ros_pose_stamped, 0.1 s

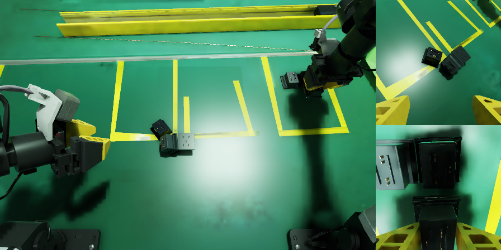R 384 -333 55, -1 2 -100, 4 -100 -2, 28. L 204 193 153, 44 -67 -59, -59 -72 37, 57. Camera 52 13 563, 39 0 -92, 0 -100 0
right_pose: {position: {x: 0.3841, y: -0.3330, z: 0.0551}, orientation: {x: -1.000, y: -0.022, z: 0.005, w: 0.008}}
right_gripper: {position: 0.0281}
left_pose: {position: {x: 0.2039, y: 0.1928, z: 0.1525}, orientation: {x: 0.864, y: -0.225, z: 0.334, w: 0.302}}
left_gripper: {position: 0.0568}

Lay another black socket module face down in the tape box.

right_pose: {position: {x: 0.3783, y: -0.3342, z: 0.0408}, orientation: {x: -0.999, y: -0.026, z: 0.023, w: 0.004}}
right_gripper: {position: 0.0000}
left_pose: {position: {x: 0.2046, y: 0.1994, z: 0.1597}, orientation: {x: 0.860, y: -0.221, z: 0.325, w: 0.325}}
left_gripper: {position: 0.0573}
